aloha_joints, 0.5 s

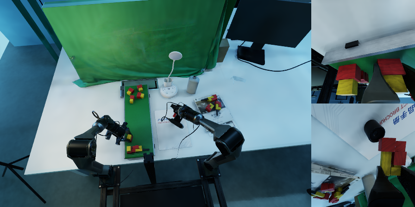R joints 34 87 -53 -30 38 -91, 327 -164 115, 51 -4 -86, 52 81 27, 32. L joints -9 87 -40 -35 56 -55, 197 173 53, -16 -47 -87, 95 -31 0, 38. Camera -173 15 1040, 53 -3 -85, -8 -100 -2
[-0.163, 1.526, -0.692, -0.602, 0.972, -0.960, 0.38, 0.585, 1.512, -0.922, -0.517, 0.667, -1.592, 0.32]

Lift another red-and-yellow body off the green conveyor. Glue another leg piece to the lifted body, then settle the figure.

[-0.338, 1.513, -0.848, -0.556, 1.006, -1.264, 0.00, 0.585, 1.512, -0.922, -0.517, 0.667, -1.592, 0.00]
